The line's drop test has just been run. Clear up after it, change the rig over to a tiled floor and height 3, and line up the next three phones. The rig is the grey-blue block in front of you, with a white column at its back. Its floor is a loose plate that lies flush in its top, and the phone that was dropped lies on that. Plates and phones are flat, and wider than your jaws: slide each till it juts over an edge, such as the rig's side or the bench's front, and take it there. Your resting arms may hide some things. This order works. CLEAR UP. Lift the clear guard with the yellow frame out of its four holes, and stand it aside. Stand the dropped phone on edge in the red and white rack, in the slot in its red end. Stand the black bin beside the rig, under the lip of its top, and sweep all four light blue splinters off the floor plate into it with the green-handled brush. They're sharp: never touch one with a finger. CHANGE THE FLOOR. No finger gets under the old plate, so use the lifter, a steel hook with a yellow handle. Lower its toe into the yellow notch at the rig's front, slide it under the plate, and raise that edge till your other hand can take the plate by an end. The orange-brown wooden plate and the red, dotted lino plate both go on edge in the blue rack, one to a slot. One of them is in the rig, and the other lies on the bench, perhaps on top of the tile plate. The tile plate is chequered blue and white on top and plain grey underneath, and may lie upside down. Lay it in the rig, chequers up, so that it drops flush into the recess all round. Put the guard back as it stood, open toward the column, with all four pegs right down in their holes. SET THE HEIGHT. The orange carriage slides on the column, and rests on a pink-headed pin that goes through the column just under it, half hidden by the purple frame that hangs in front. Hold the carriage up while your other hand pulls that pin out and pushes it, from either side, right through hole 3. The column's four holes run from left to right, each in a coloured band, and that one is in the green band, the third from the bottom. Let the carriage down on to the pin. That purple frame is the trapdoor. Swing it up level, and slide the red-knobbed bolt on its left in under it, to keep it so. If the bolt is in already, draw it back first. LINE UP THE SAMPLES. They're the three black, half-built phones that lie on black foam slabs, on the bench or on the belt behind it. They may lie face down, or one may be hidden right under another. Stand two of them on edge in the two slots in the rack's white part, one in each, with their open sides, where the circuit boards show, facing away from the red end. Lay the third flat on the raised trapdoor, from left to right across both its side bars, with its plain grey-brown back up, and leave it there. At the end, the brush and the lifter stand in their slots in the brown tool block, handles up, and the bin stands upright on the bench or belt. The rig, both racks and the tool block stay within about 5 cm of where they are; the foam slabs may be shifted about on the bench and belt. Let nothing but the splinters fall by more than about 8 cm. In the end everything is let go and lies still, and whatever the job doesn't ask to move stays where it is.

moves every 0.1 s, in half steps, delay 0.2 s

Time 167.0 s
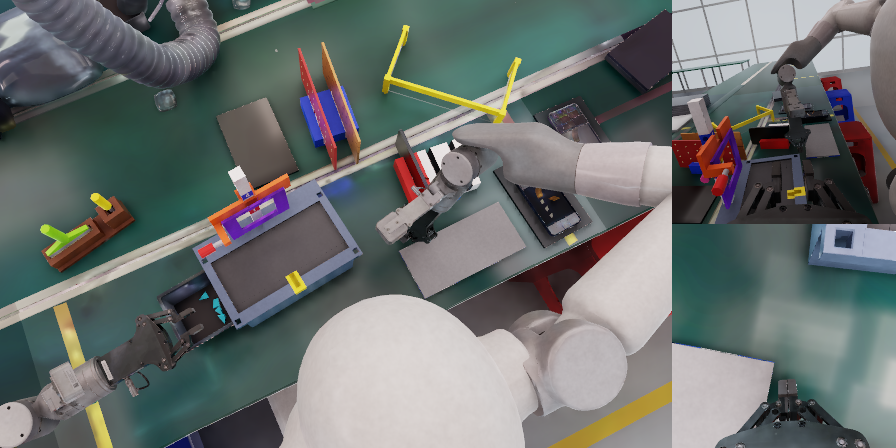C573 R537757318469591473435500576000e621654308 L450693268585497553553509416020e420682161

R500510500
R503510499
R503510499
R503510499
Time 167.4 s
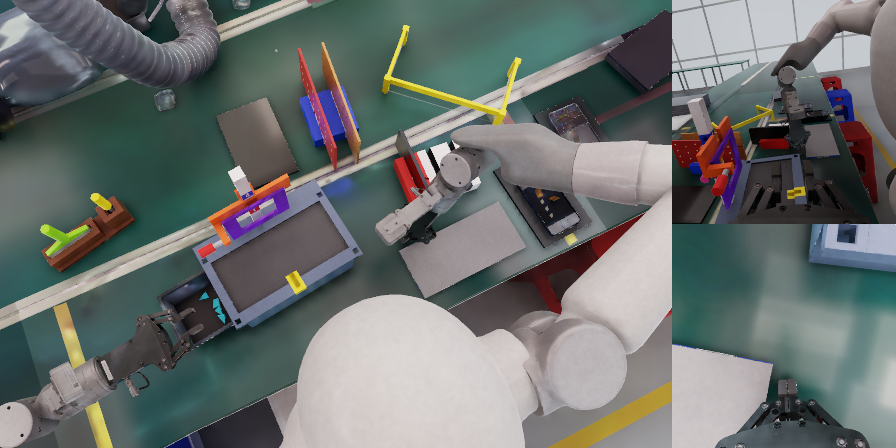C573 R537759318469591473435500576000e620654308 L450693268585497553553509416020e420682161

R501506498
hold
hold
hold
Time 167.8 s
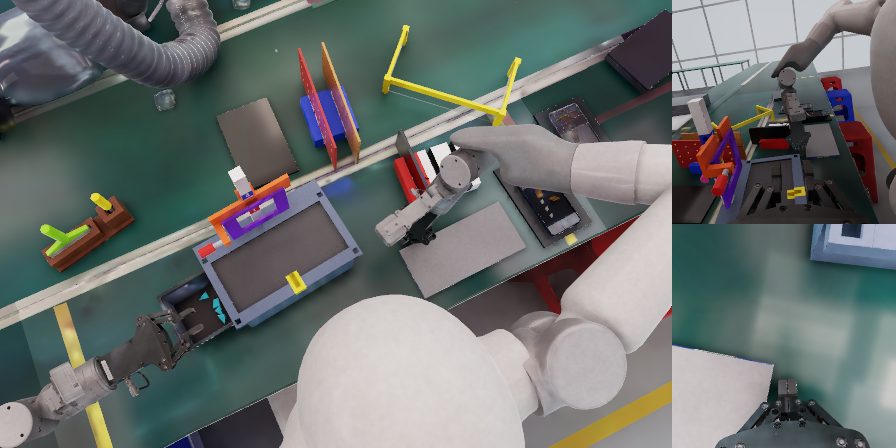C573 R537760317469591473435500576000e619655309 L450693268585497553553509416020e420682161

R502504501
R502506501
R502508501
R500500500
hold
R500498500
hold
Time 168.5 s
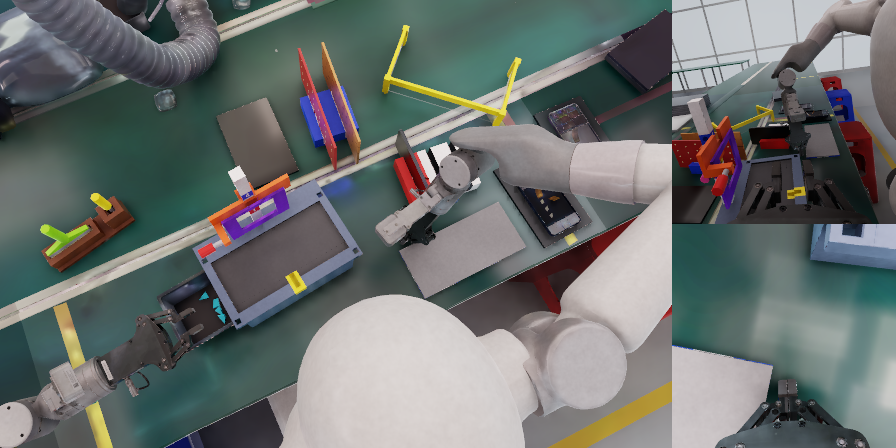C573 R537760318469591473434500576000e619655309 L450693268585497553553509416020e420682161

hold
R500496500
R503496488
R506496478499500502500
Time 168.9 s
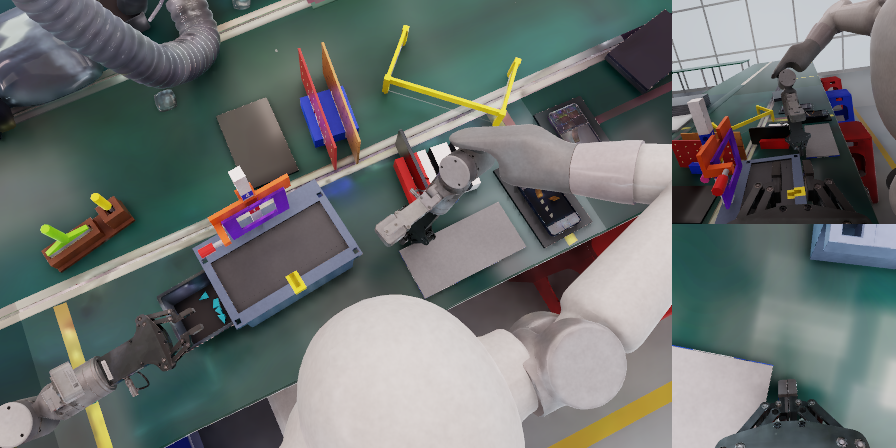C573 R537760317470591473435500576000e619655309 L450693268585497553553509416020e420682161

R509498473498498504500
R507498472
R505500480
R504500482495500506500
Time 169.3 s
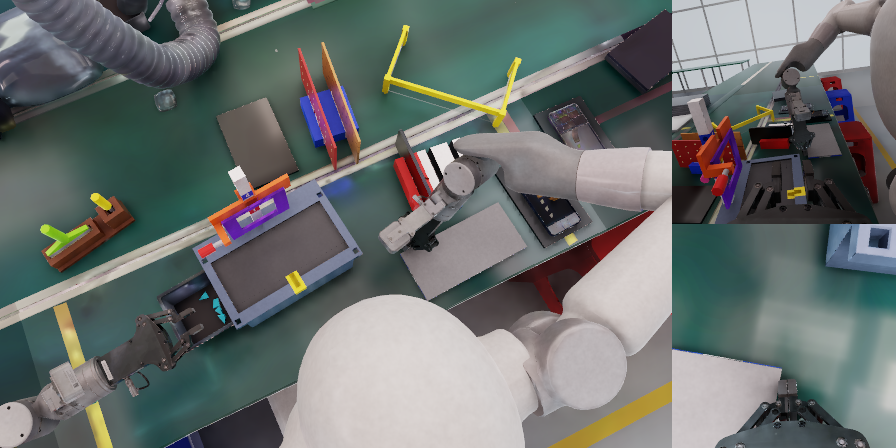C573 R538760313469591472434500575000e622655306 L450693268585497553553509416020e420682161

R503498479490500511500
R505500476490500511500e511498487
R506502478491500509500e507496490
R505498485492500507500
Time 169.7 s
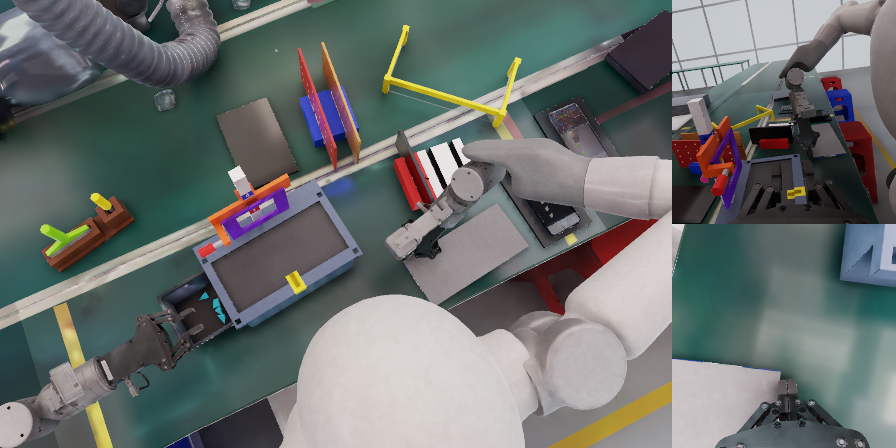C573 R539760309464588468433500575000e624656304 L450693268585497553553509416020e420682161

R504498487494500508500
R504500487494500508500
R506502487495500506500
R506502487494500504500
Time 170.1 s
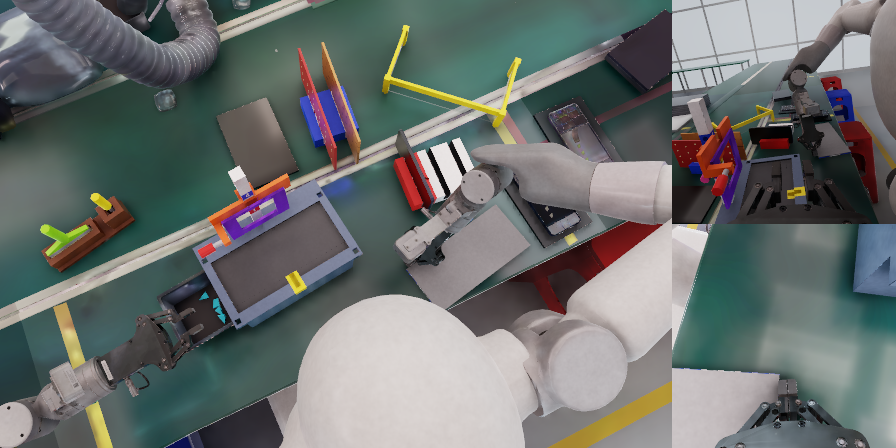C573 R539759305459584464433500574000e626657302 L450693268585497553553509416020e420682161

R506500487494500504500
R505500489496500505500
R504502491496502505500
R504502491496500505500e500496500
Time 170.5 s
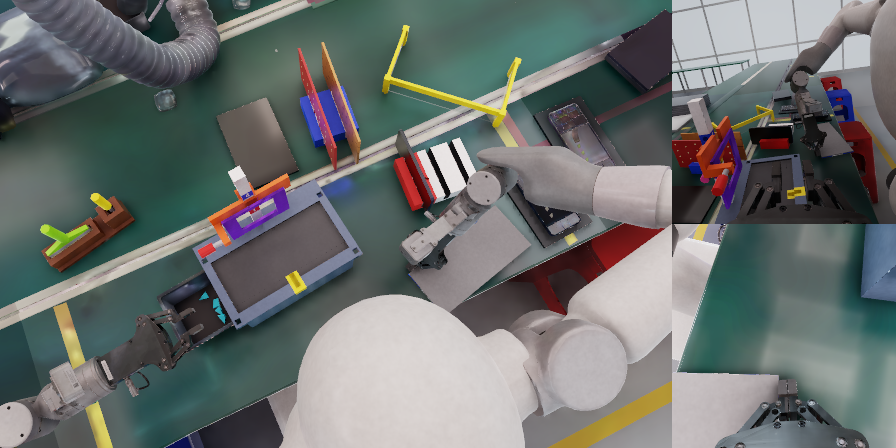C573 R540759303456581460433500574000e627657301 L450693268585497553553509416020e420682161

R504502491e500494500
R504500495496500503500
R503498495496500505500
R505500494496500505500
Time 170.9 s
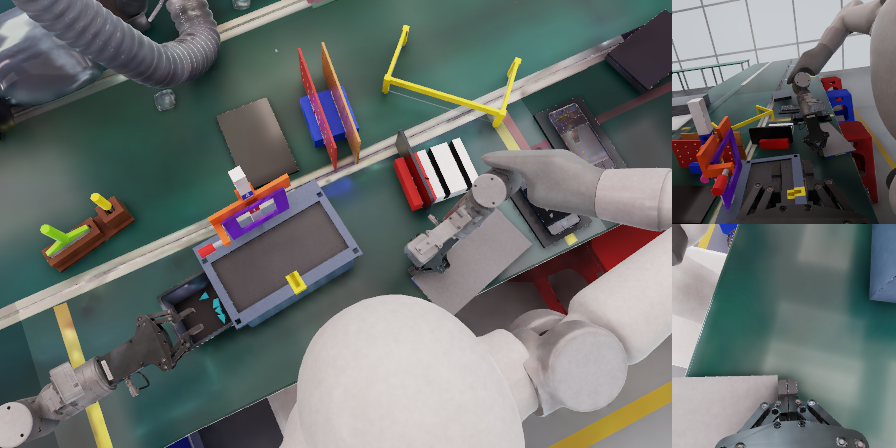C573 R541759301454579458433500574000e628657300 L450693268585497553553509416020e420682161

R504500491496500505500
R505500489496500505500
R507500490
R506502492496502503500
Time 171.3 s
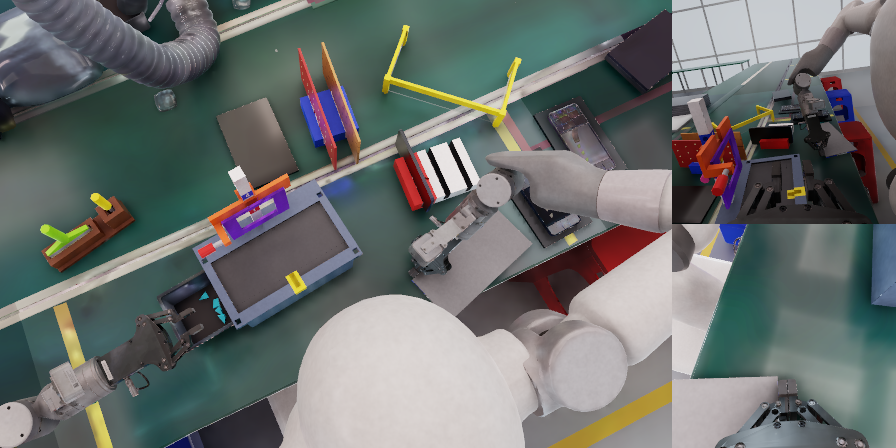C573 R541759300452576456432500574000e628658299 L450693268585497553553509416020e420682161

R503502495
hold
hold
hold
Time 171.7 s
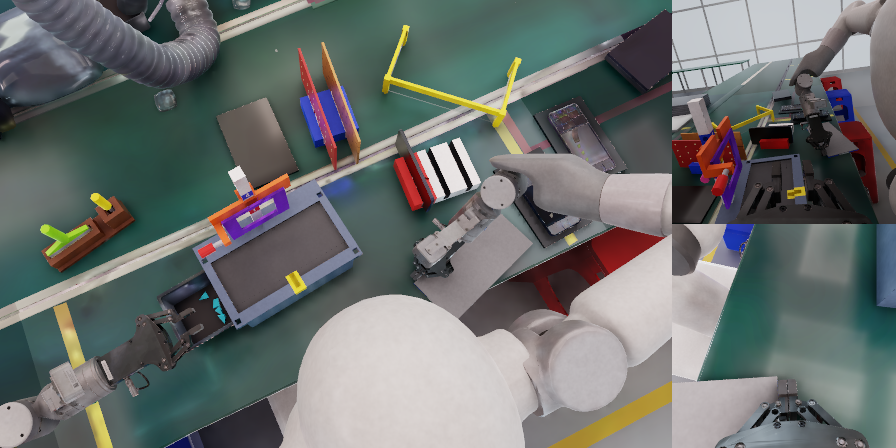C573 R542759298451574455433500574000e629659298 L450693268585497553553509416020e420682161

R507500495
R512500490
R510498489
R508498493
R508500493
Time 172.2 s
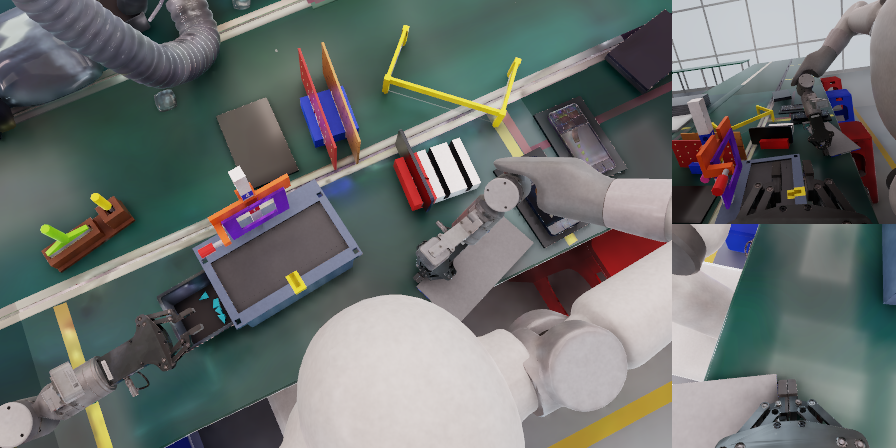C573 R544759297450574455433500574000e631660296 L450693268585497553553509416020e420682161

R508500493
R507498495
R506498496
R504498495
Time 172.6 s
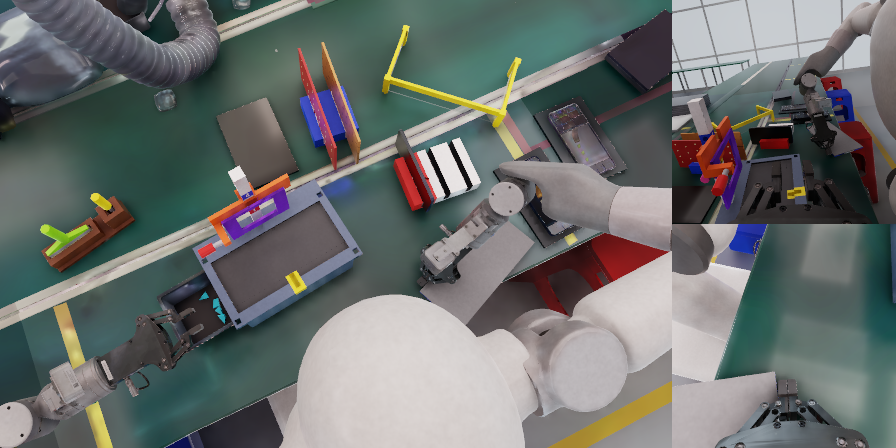C573 R545759295450574455433500574000e633661292 L450693268585497553553509416020e420682161

R504500495
R504500495
R506498496
R506498496
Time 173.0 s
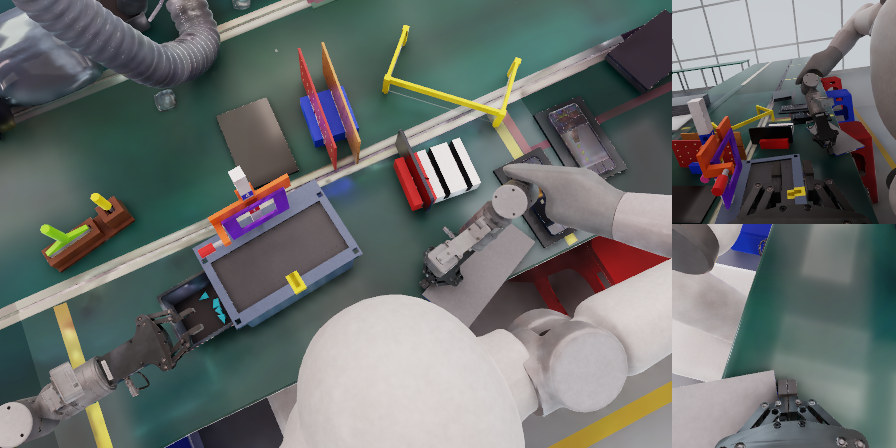C573 R547759294450574455433500574000e635662290 L450693268585497553553509416020e420682161

R504498497
R504498497
R504498497
R504498497
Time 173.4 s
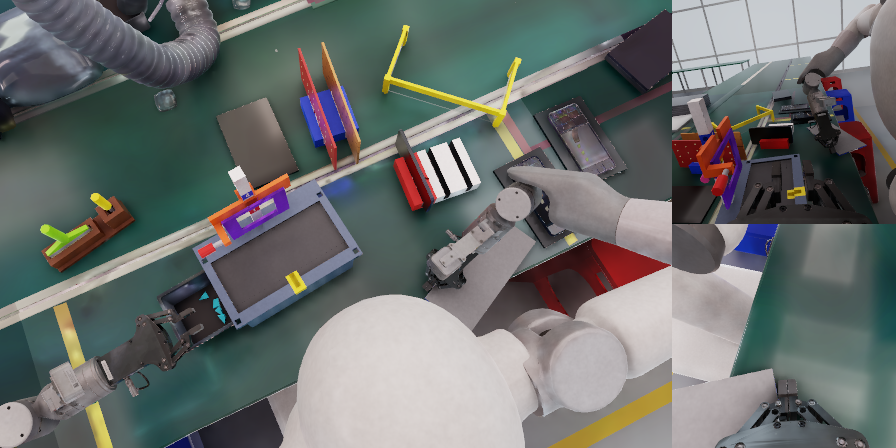C573 R548759293450574455433501574000e636663287 L450693268585497553553509416020e420682161

hold
hold
hold
hold
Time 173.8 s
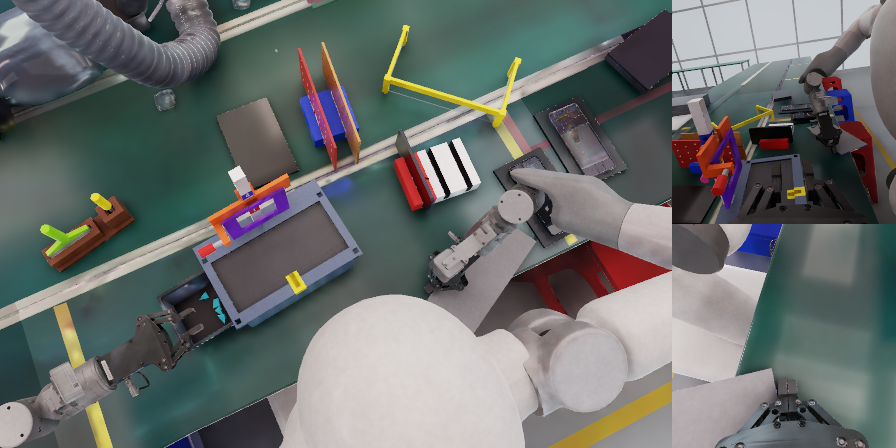C573 R549759292450574455433501574000e637664285 L450693268585497553553509416020e420682161

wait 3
R491476509500500500530
R481450515500500500530
R482462514501500503524
R492488507501500503506
R500500500
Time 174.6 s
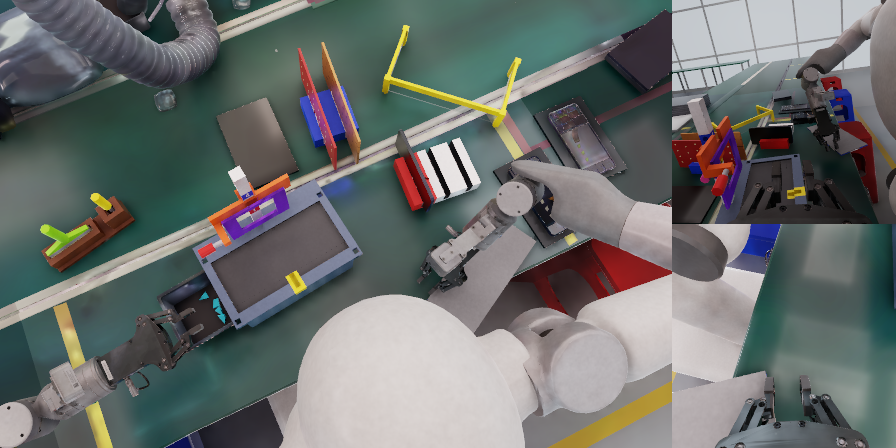C573 R547754294451574455433501574027e637665284 L450693268585497553553509416020e420682161

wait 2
R503500490493504501500e503502495
R512500470475520506500e510512469
R525500448454538509500e521520434
R540496437438554512500e526520406
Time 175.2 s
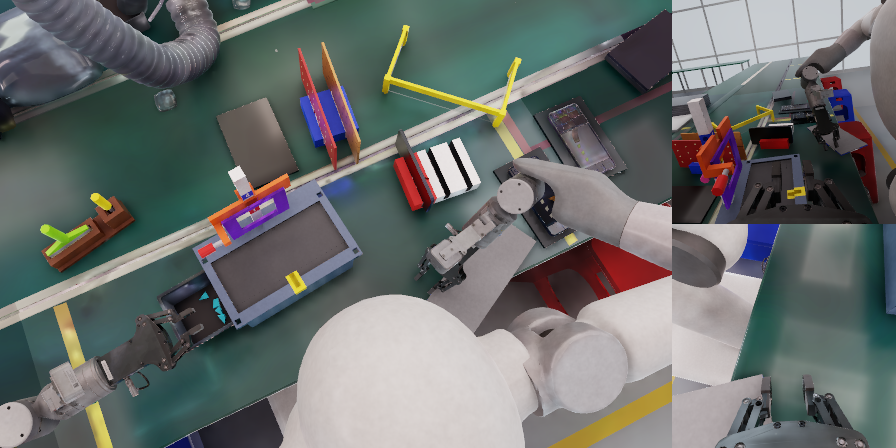C573 R547752293448571453435503576030e638666281 L450693268585497553553509416020e420682161

R546490438435564515500e522512386
R557488448439568515500e518498377
R560486463448566515500e507486385
R556488476460556509500e501480407
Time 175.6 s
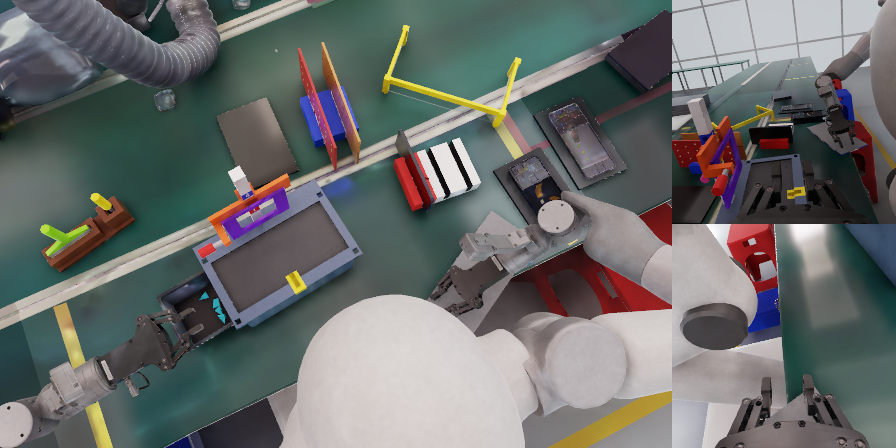C573 R553750282423544454466532588030e642669264 L450693268585497553553509416020e420682161

R539496483476534504500e498484441
R518500491490514502500e499492475
R506500496
hold
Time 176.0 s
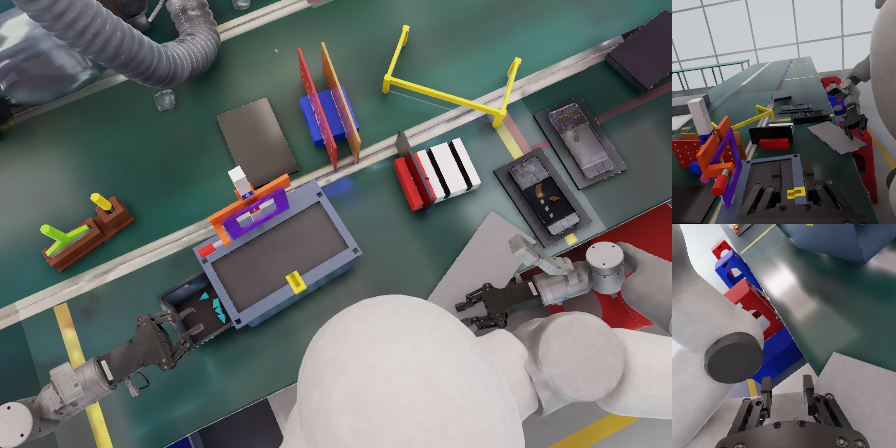C573 R562748278408530473491551585030e643667248 L450693268585497553553509416020e420682161

hold
hold
R502500496496506500500e500498491
R502496492484522506500e495500469
R504494487469544514500e488504438
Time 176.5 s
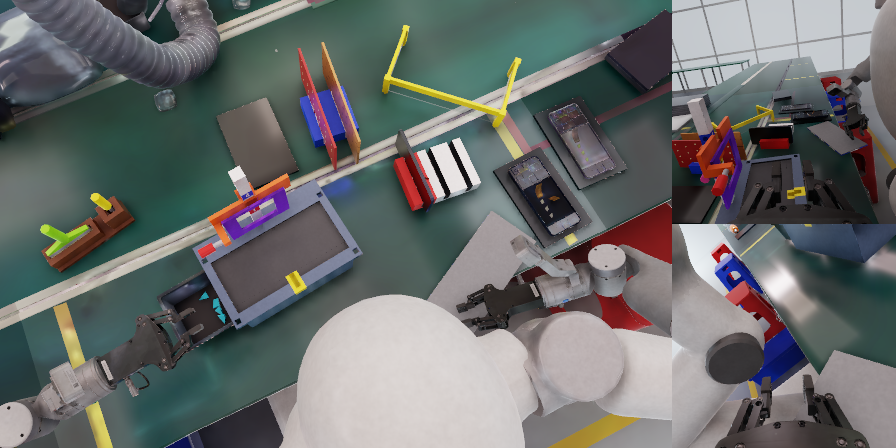C573 R563748277408529474492552585030e642667246 L450693268585497553553509416020e420682161

R509494482456564521500e479506410
R513498482449578526500e467506390
R519502480444588533500e451504381
R527508477442596536500e437502378
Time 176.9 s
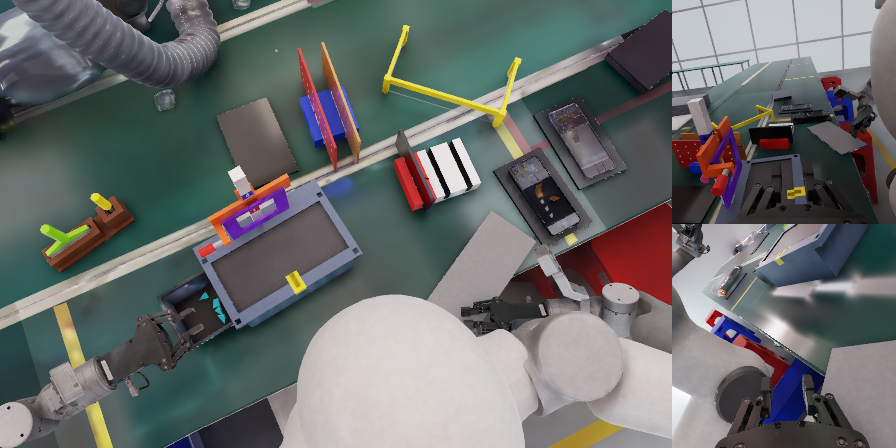C573 R564746276401514503513571570030e639667233 L450693268585497553553509416020e420682161

R532518471445596540500e425500384
R534524463449594540500e418502394
R528530456456586536500e417500411
R520528454465572532500e421498428
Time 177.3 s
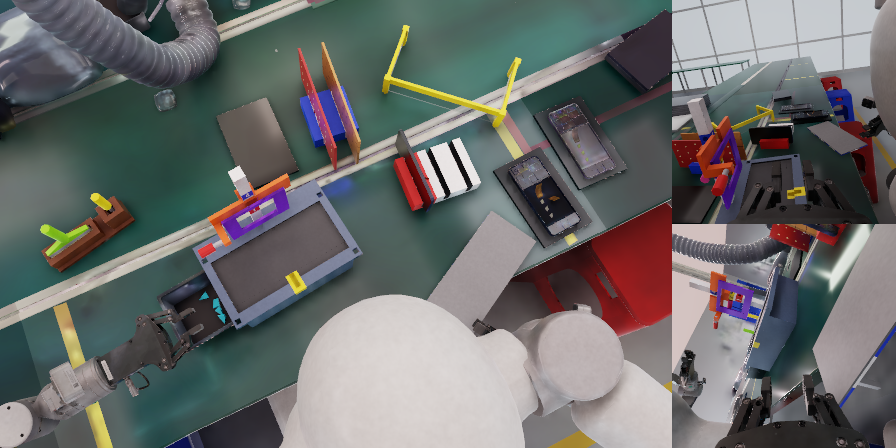C573 R570748272423502564522595523030e627668210 L450693268585497553553509416020e420682161

R513524460474554525500e438500450
R506516474485532517500e461500470
R500506487495512506500e484500488
hold
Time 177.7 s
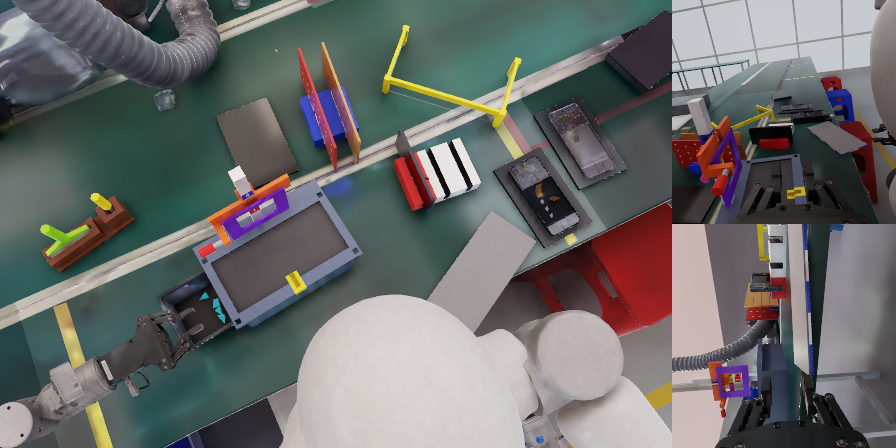C573 R574753265459508591505600494030e613668197 L450693268585497553553509416020e420682161

hold
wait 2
R495514511e499514502
R488536530e496540503
R484540537e494546504
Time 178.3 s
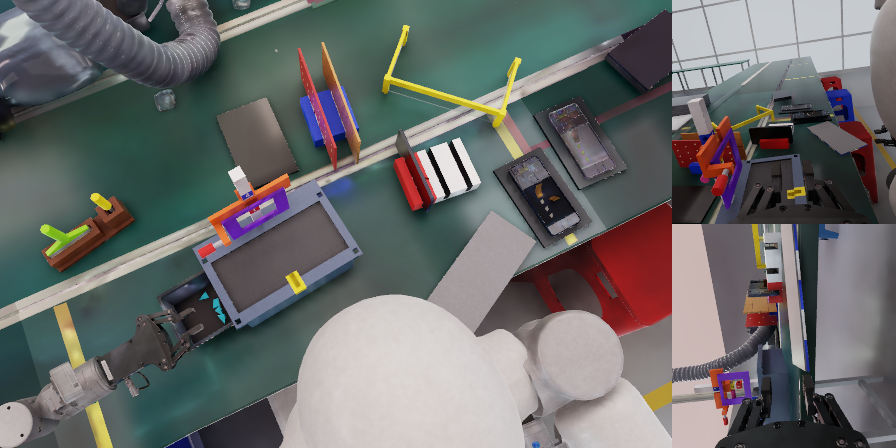C573 R574754264462509592503600492030e611669196 L450693268585497553553509416020e420682161

R490520524e496528503
R496506509
hold
hold
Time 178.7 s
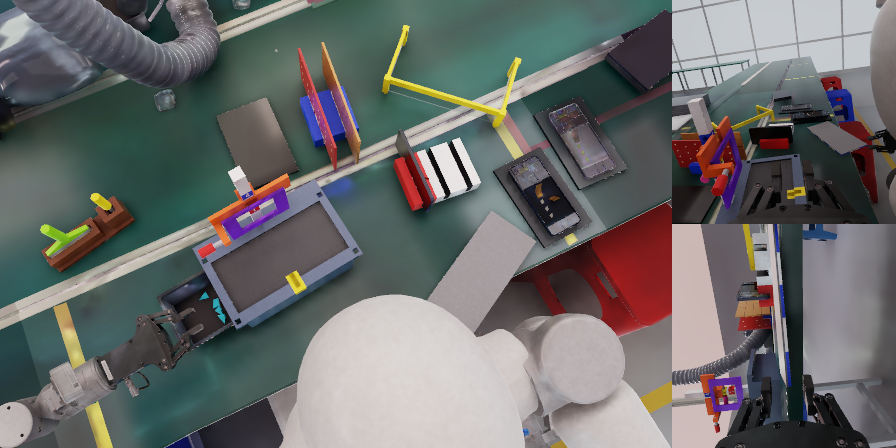C573 R572759269462508592503600492030e611675196 L450693268585497553553509416020e420682161

hold
R494502517504500502500e499512502
R482504547509500504500e498536508
R476502557511500505500e497544510
R485500535507500504500e497526505
R497498512
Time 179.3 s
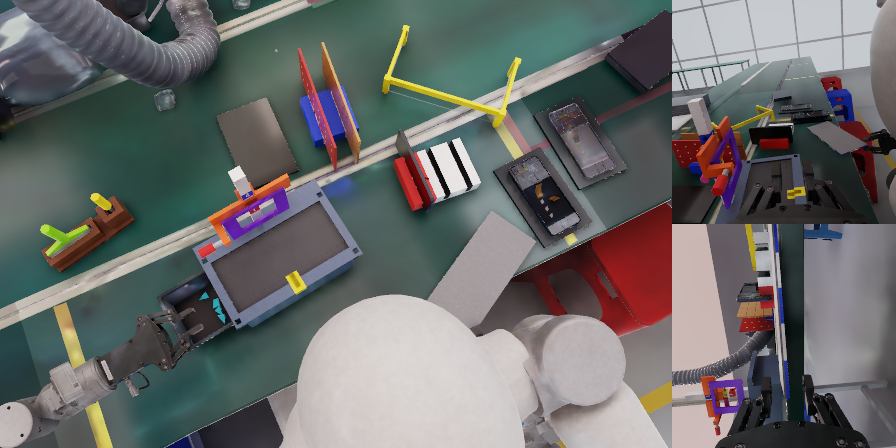C573 R570760274462505592502600495030e610678197 L450693268585497553553509416020e420682161

hold
hold
hold
R500500500500500500470
R500500500500500500470
